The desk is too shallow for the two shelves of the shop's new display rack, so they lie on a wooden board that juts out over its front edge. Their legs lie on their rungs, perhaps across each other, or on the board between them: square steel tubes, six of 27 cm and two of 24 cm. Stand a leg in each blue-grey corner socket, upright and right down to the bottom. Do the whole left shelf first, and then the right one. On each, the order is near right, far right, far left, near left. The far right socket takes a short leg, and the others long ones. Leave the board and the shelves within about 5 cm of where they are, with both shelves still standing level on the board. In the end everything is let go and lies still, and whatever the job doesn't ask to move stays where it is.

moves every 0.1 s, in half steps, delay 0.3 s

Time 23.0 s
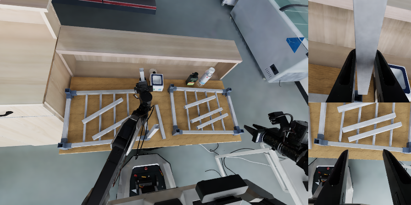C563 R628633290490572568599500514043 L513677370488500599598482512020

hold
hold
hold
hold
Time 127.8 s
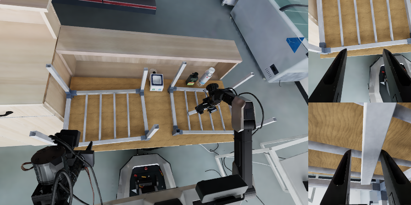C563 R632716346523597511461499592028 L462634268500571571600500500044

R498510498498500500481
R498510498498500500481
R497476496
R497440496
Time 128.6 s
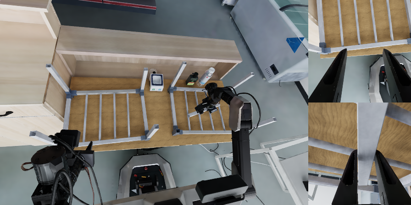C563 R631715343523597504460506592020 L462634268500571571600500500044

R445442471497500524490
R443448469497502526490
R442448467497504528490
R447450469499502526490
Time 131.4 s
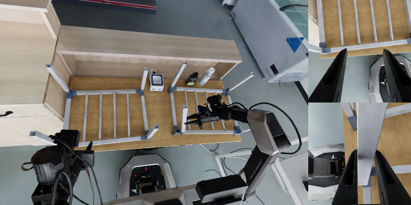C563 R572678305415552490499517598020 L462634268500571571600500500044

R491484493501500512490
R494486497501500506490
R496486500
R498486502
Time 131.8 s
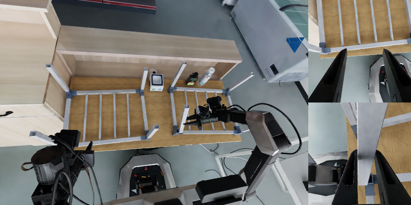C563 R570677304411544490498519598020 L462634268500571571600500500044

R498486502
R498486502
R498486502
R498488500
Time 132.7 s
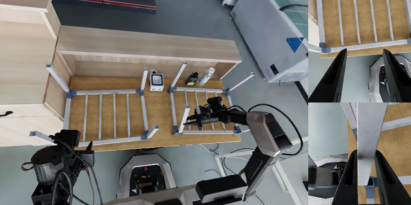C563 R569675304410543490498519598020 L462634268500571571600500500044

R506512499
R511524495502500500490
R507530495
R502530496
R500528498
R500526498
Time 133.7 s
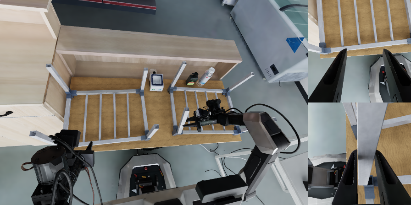C563 R570680303410542491497516599020 L462634268500571571600500500044

R484508516
R486508518
R492510513502500500490
R497510508504500502490
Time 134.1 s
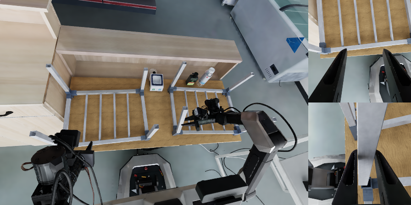C563 R568680304410542490497517598020 L462634268500571571600500500044

R509514495507500507490
R520514484510500513490
R529520477512502516490
R532520482510502513490
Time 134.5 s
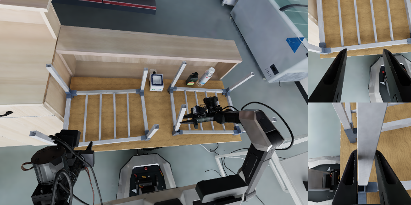C563 R566680307408539492496512599020 L462634268500571571600500500044

R526520485507502507490
R521524491503504504490
R519528490503504504490
R519530490502504502490
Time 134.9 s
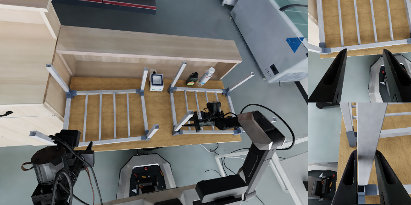C563 R570681303405529493494503600020 L462634268500571571600500500044

R517534492500504500490
R515540496
R512544498495504495490
R510550497493506493490
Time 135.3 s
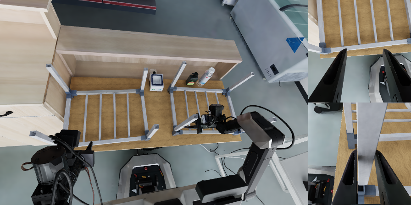C563 R572681302403523495494496600020 L462634268500571571600500500044

R508550497493506491490
R508548499491506489490
R506548499490506487490
R506548499490506487490
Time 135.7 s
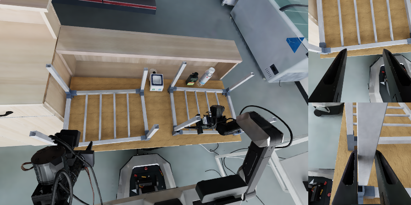C563 R573681301402519494493493599020 L462634268500571571600500500044

R506548499490506487490
R506548499490508487490
R506548499490508487490
R506548499490506487490
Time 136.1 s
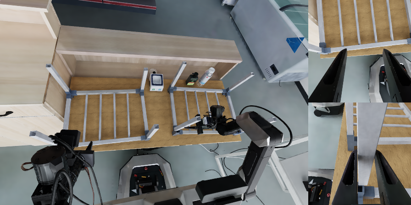C563 R573681301402519494492492599020 L462634268500571571600500500044

R506548499490506487490
R508548499490506487490
R508548499490508487490
R506548499490508487490
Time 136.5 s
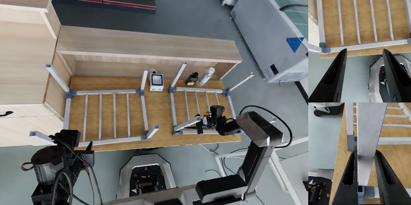C563 R573681301402519494492492599020 L462634268500571571600500500044

R504518500482508482490
R500488502477508475490
R495474505475506471490
R489460509481500475490
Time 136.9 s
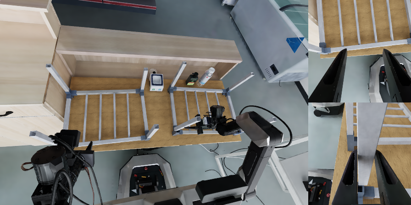C563 R573681301402519494493493600020 L462634268500571571600500500044

R486454514484498480490
R488454517486500480490
R491478511493500489490
R493496507
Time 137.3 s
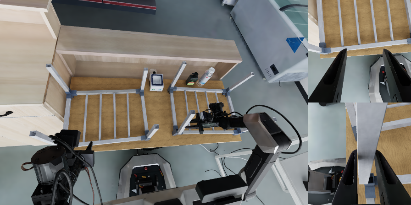C563 R573679301407537492497514599020 L462634268500571571600500500044

R498508502
R500508500
R500506500
R500506500
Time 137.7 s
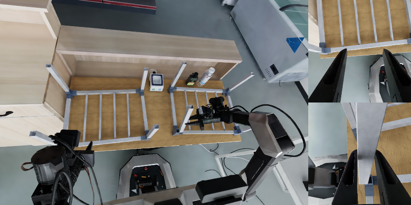C563 R571674304410542491498517599020 L462634268500571571600500500044

R500504500
R500504500
R500504500
R500504500
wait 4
R500514498499500496490
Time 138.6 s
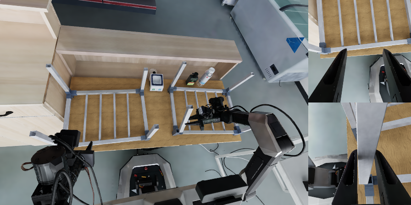C563 R571674304410542491498517599020 L462634268500571571600500500044

R499526496499502494490
R499530494497502496490
R501520492
R500516496
R498514498
R496516498
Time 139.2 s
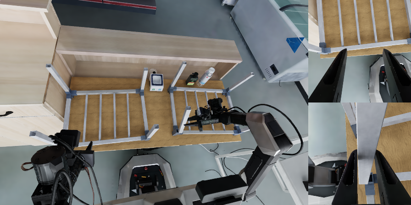C563 R571678303411544491499518598020 L462634268500571571600500500044

R496514498
R498514500
R500516500
R500514500
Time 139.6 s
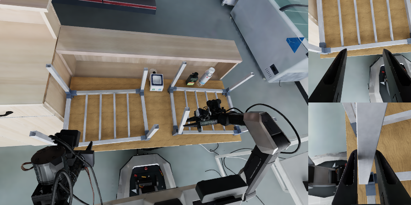C563 R571680303411544491499518598020 L462634268500571571600500500044

R502510498
R502510496
R502510496
R502510496
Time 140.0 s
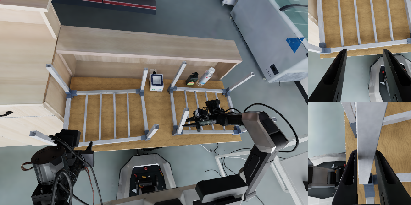C563 R570681303410543491499517598020 L462634268500571571600500500044

R502510496
R502508498
R502508498
R502508498
R500506502
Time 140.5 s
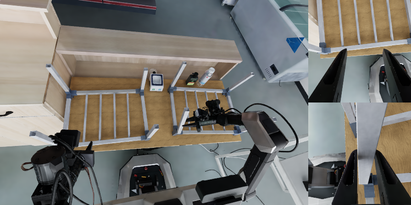C563 R570681303410543491498517599020 L462634268500571571600500500044

R495506505
R491506511
R486506514
R484506514
R484506516
R488506513504500500490
R493504507506498503490
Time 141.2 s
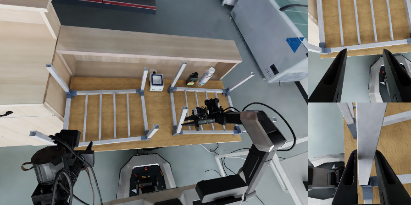C563 R569682305410543491499519598020 L462634268500571571600500500044

R504498497513498510490
R513500492518500516490
R522504485520500519490
R528508485518502514490
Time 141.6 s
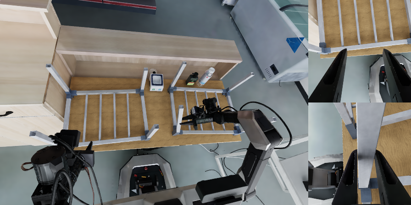C563 R567684306410542491499519598020 L462634268500571571600500500044

R523510493513502508490
R521516497509504505490
R520518498507504505490
R521520497506504503490
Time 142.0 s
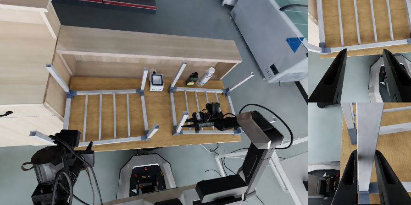C563 R570683303405531493495507600020 L462634268500571571600500500044

R516518498506504503490
R512520499
R510522501
R506520503502502500490
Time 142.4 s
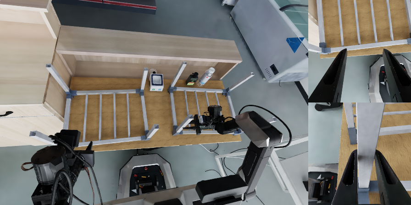C563 R572685301404527495495501600020 L462634268500571571600500500044

R504516502
R504510502
R501506504
R501506504
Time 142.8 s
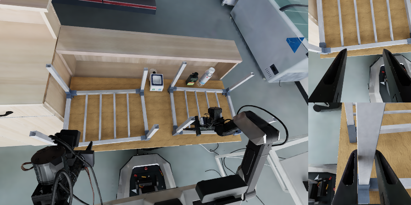C563 R573688301403525496496499600020 L462634268500571571600500500044

R501506504
R501506504
R501506504
R501506504
R501506504500502496525
R501506504500502496525
R502504502500502498520
R500492502
R500490502
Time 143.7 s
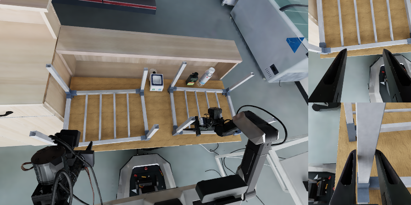C563 R574689301404526497497500600031 L462634268500571571600500500044

R500492502
R500496502
R516496502
R532494502
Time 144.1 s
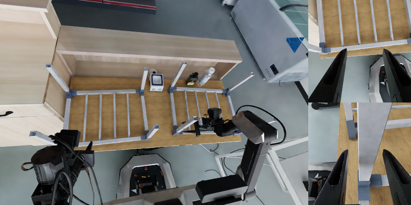C563 R574690301404527497497500600043 L462634268500571571600500500044

R546490504
R549486510
R545474510
R541464509
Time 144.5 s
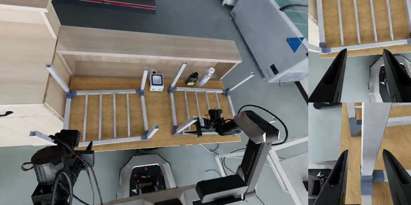C563 R577690300404527496496501600043 L462634268500571571600500500044

R533450508
R529444508
R523446507
R521452509
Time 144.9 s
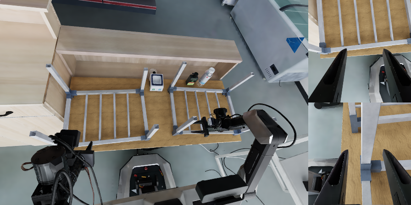C563 R585686300404527496497502600043 L462634268500571571600500500044

R511472505
R505486505
R500496502
hold
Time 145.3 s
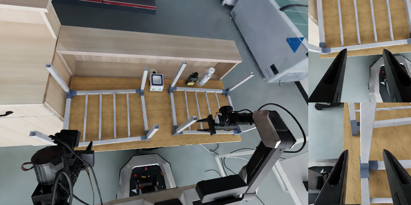C563 R590677301404527497497501600043 L462634268500571571600500500044

hold
hold
hold
hold
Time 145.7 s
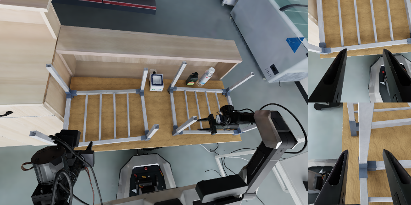C563 R590677301404527497497501600043 L462634268500571571600500500044

hold
hold
hold
hold
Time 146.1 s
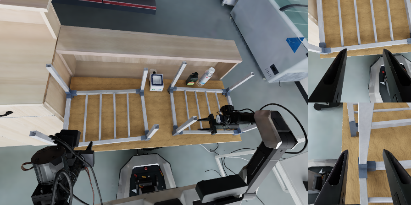C563 R590677301404527497497500600043 L462634268500571571600500500044

hold
hold
hold
hold
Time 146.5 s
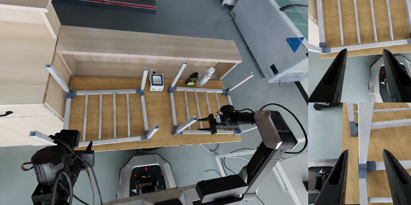C563 R590677301404527497497500600043 L462634268500571571600500500044

done
